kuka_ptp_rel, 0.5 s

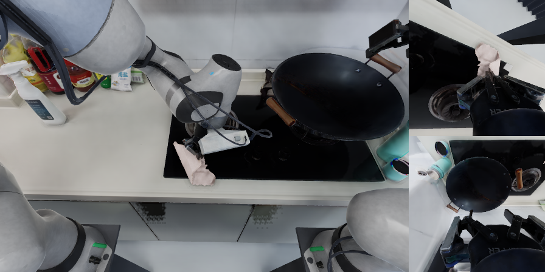R joints -1 -62 -7 -159 -4 126 -6, 356 -406 388, 49 1 -87, -1 100 0, 88. L joints -44 9 -6 -139 6 135 -79, 284 27 63, -9 19 -98, -39 90 21, 9. Camera -104 -1 692, 59 2 -80, 2 -100 -1

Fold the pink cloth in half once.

L: PTP_REL {A1 -0.56, A2 3.58, A3 0.17, A4 2.45, A5 0.94, A6 0.64, A7 -1.08}
L: GRIP(0.0)
